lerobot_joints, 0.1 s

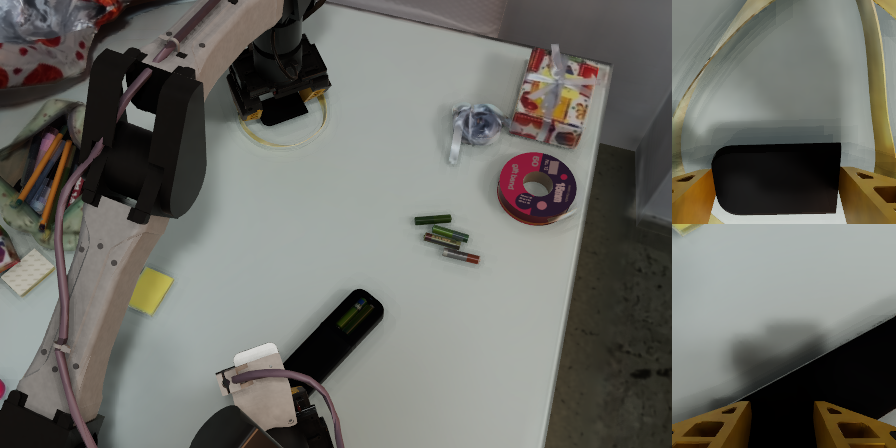R joints 74 60 7 4 27 25, 137 19 26, 60 43 -68, 61 -79 4, 31. L joints -6 151 139 -73 -5 -47, 523 138 21, 9 8 -99, 65 -76 0, 60. Camera -76 -125 841, 47 15 -87, 30 -96 0
{"right_j1.pos": 73.6, "right_j2.pos": 60.4, "right_j3.pos": 7.1, "right_j4.pos": 3.7, "right_j5.pos": 27.5, "right_j6.pos": 24.8, "right_grip.pos": 33, "left_j1.pos": -6.0, "left_j2.pos": 151.1, "left_j3.pos": 139.0, "left_j4.pos": -73.1, "left_j5.pos": -4.8, "left_j6.pos": -46.8, "left_grip.pos": 63}

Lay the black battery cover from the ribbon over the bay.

{"right_j1.pos": 73.1, "right_j2.pos": 60.7, "right_j3.pos": 7.5, "right_j4.pos": 2.4, "right_j5.pos": 25.8, "right_j6.pos": 24.5, "right_grip.pos": 32, "left_j1.pos": -9.2, "left_j2.pos": 130.4, "left_j3.pos": 114.2, "left_j4.pos": -62.1, "left_j5.pos": 0.9, "left_j6.pos": -21.1, "left_grip.pos": 57}
